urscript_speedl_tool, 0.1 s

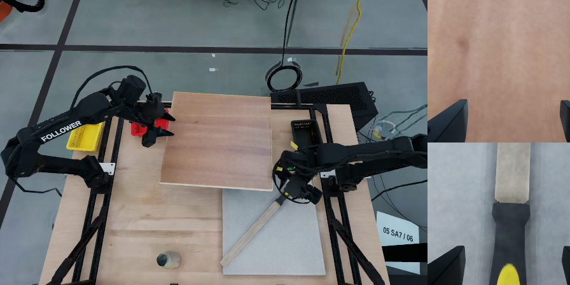R 271 941 221, -27 90 -33, -75 1 66, 51. L -145 773 406, 75 66 -1, 0 -1 -100, 51. Camera 1025, 0 91 41, 100 0 0

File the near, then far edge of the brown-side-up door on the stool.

speedl(in_tool([0.005, -0.001, -0.019, 0.00, 0.00, 0.00]), a=5) # right
rq_move(90) # right
speedl(in_tool([0.013, 0.000, -0.006, 0.00, 0.00, 0.00]), a=5) # left
rq_move(90) # left
